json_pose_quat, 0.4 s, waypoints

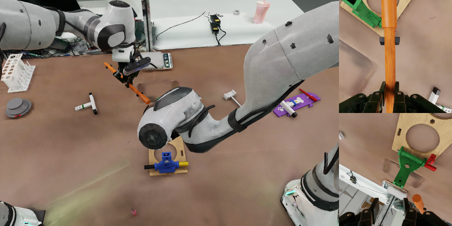R 344 -23 217, 78 -12 -61, -20 88 -43, 44. L 526 115 166, -4 8 -100, -59 80 9, 17. Camera -202 3 857, 62 -6 -79, -10 -99 0
{"right": {"position": [0.344, -0.023, 0.217], "rotation": [0.413, -0.189, 0.877, -0.159], "gripper": 0.044}, "left": {"position": [0.526, 0.115, 0.166], "rotation": [0.009, 0.313, -0.949, -0.046], "gripper": 0.017}}

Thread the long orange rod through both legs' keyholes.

{"right": {"position": [0.337, 0.022, 0.212], "rotation": [0.439, -0.354, 0.805, -0.185]}, "left": {"position": [0.526, 0.114, 0.166], "rotation": [0.009, 0.314, -0.948, -0.045], "gripper": 0.000}}
